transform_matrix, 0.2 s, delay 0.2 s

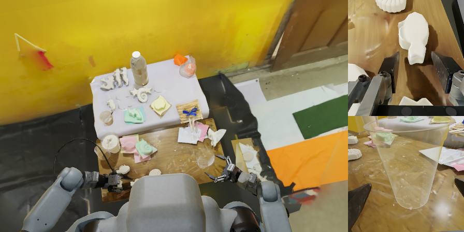R 292 -208 56, 56 79 -26, 81 -58 -1, 101. L 229 188 18, 0 -76 -65, -100 1 0, 41. Camera -6 -13 1285, 42 -3 -91, -7 -100 0
right matrix: 0.157 0.815 0.558 0.292 0.209 -0.580 0.788 -0.208 0.965 -0.007 -0.261 0.056; gripper: 0.101
left matrix: -0.010 -1.000 -0.005 0.229 -0.646 0.010 -0.763 0.188 0.763 -0.004 -0.646 0.018; gripper: 0.041

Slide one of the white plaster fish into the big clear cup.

right matrix: 0.151 0.818 0.555 0.310 0.204 -0.575 0.792 -0.181 0.967 -0.006 -0.254 0.051; gripper: 0.056
left matrix: -0.008 -1.000 -0.007 0.229 -0.644 0.010 -0.765 0.183 0.765 -0.002 -0.644 0.014; gripper: 0.000
